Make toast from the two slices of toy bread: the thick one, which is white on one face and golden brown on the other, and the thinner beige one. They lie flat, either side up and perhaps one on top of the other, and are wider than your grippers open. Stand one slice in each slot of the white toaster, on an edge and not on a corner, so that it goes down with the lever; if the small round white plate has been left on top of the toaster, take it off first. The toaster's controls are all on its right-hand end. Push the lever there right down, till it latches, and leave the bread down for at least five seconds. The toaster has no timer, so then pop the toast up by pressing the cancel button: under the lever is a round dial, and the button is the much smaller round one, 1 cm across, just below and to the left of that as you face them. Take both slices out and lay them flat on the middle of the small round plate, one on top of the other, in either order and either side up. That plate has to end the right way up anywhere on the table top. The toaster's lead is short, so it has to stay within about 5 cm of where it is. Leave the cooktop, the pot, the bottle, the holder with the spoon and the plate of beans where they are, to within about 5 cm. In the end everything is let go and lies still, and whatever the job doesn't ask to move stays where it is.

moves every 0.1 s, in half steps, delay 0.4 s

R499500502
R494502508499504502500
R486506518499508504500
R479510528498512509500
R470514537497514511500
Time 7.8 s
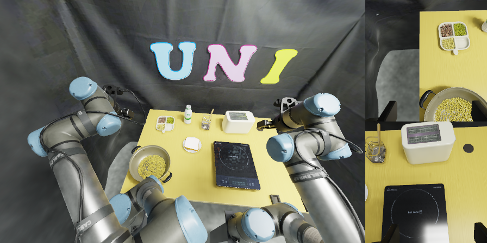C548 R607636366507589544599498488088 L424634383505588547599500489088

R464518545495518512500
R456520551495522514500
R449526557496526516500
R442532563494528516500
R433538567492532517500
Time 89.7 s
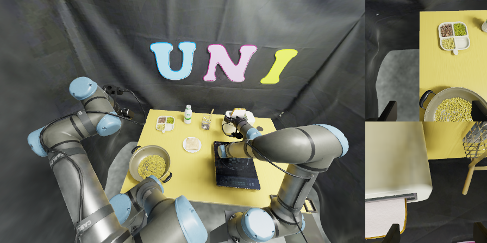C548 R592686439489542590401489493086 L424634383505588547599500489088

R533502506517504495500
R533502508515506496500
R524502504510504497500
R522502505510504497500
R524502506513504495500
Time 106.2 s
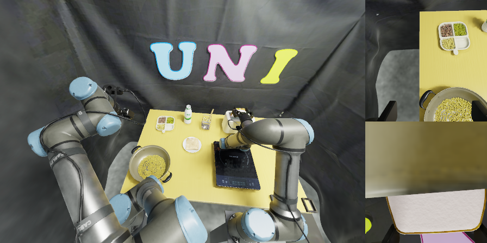C548 R614682461501507600400495501088 L424634383505588547599500489088

R498504501
hold
hold
R500502500500500500492
R500502500500500500492
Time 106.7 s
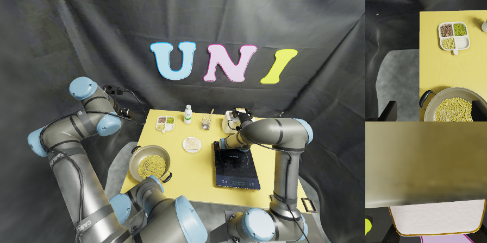C548 R614683461501506600400495501088 L424634383505588547599500489088

R500502500500500500492
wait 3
R499458502
R500416506
R495384497498500501490
R493388489496500501490
R478406456489496505490
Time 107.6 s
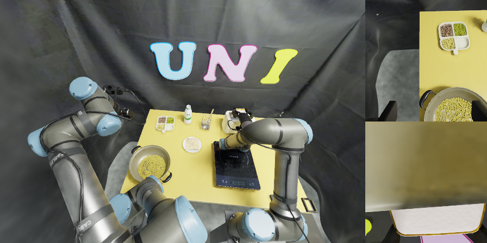C548 R614683461501506600400495501087 L424634383505588547599500489088

R464422433485494506490
R454432411479494508490
R452432411479494508490
R454432411479494508490
R454434413479494508490
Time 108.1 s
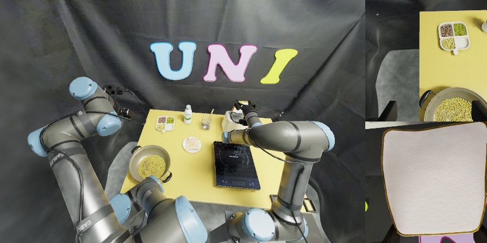C548 R611662458500512599400493501087 L424634383505588547599500489088

R454434413479494508490
R454434411479494508490
R454434411479494508490
R454434411479494508490
R473456443487496505490
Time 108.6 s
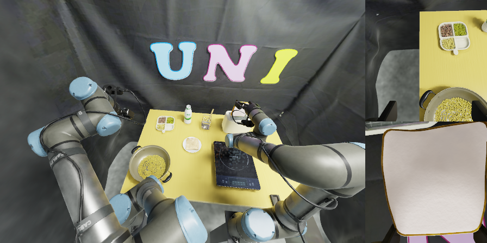C548 R601650440494527596401488498087 L424634383505588547599500489088

R489480474
hold
hold
hold
R491510506496500499490
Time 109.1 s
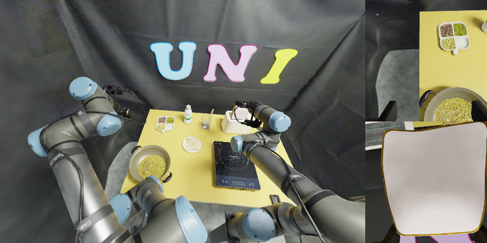C548 R591636421488541590402482496087 L424634383505588547599500489088

R463542526484496502490
R422590549468494504490
R380636565452492506490
R347676563439492504490
R326702548430494500490
R316720524426496493490
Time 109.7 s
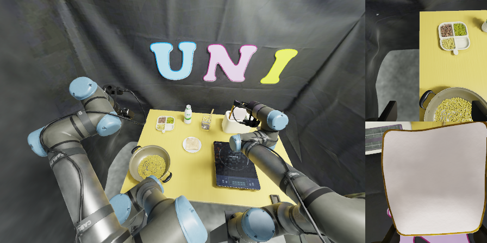C548 R588640424487547587402481496087 L424634383505588547599500489088

R319720496426498486490
R333712472431498481490
R357690451438500477490
R384660444450502476490
R416620448463502479490
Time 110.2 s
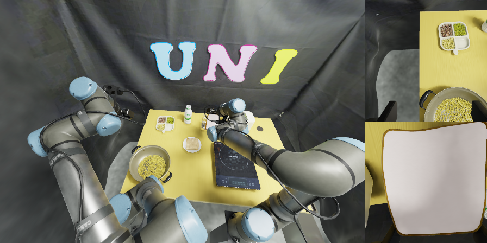C548 R552682434484583553402480501087 L424634383505588547599500489088

R449574464478500485490
R479532483490500492490
R495508495
hold
hold
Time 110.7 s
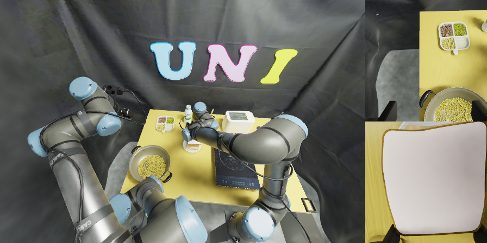C548 R524720424499599515400498507087 L424634383505588547599500489088

hold
R500514500496500501490
R500524500492500500490
R500532500490500501490
R500528500490500501490
R499526498492500502490
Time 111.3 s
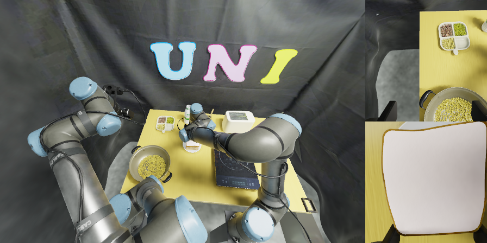C548 R523722423501599512400501507087 L424634383505588547599500489088

R500522500492500502490
R502520499494500502490
R502518499494500500490
R502512499
R500510500
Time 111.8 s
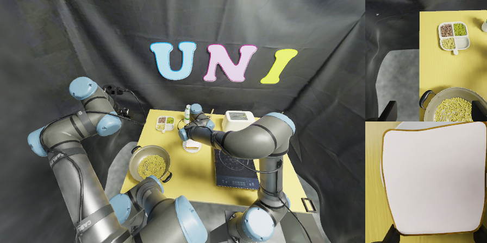C548 R523728422501600505400500507087 L424634383505588547599500489088

R501510502
R500510500
R502508499
R502508499
R500506500
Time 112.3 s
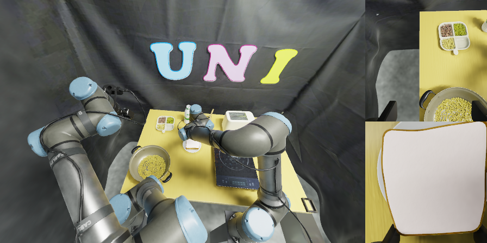C548 R523731422501600502400501507087 L424634383505588547599500489088

R500506500
R502504499500500500514
hold
hold
hold
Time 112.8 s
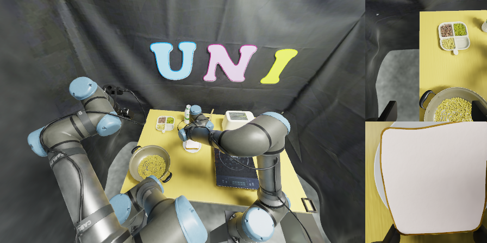C548 R523733422501600502400501507086 L424634383505588547599500489088

R501496504
R501490510
R502484516
R500482516
R501488510
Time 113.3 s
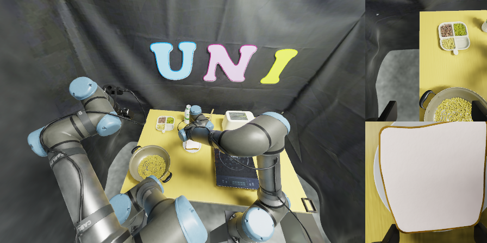C548 R523733422501600502400501507088 L424634383505588547599500489088

R499494504
hold
hold
R501454502
R501410502
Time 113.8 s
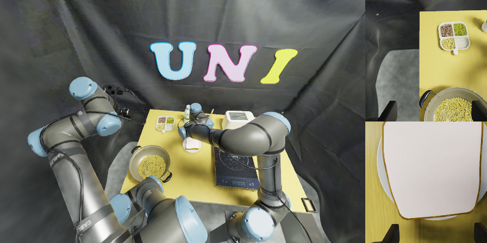C548 R523731425501600502400501507088 L424634383505588547599500489088

R499372502
R500372500
R500416500
R500462500
hold
hold
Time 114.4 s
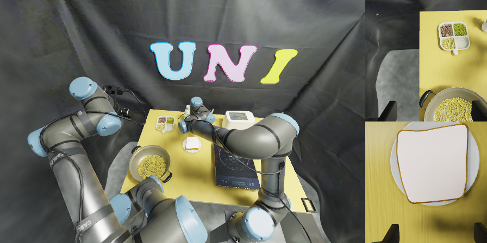C548 R523718425501600502400501507088 L424634383505588547599500489088

hold
hold
hold
hold
hold
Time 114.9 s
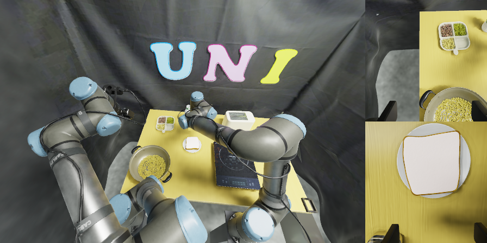C548 R523708425501600502400501507088 L424634383505588547599500489088

hold
hold
hold
hold
hold
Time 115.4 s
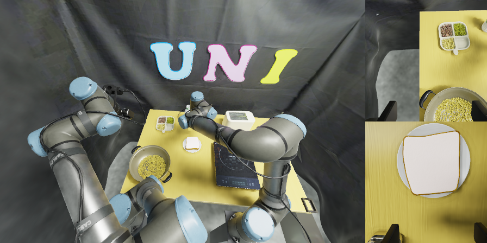C548 R523708425501600502400501507088 L424634383505588547599500489088

hold
hold
hold
hold
hold
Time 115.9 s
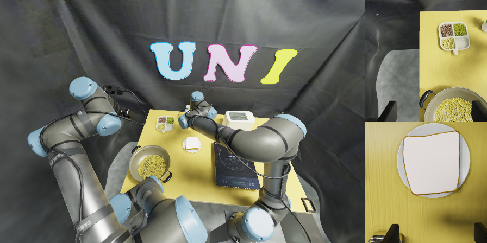C548 R523708425501600502400501507088 L424634383505588547599500489088

done
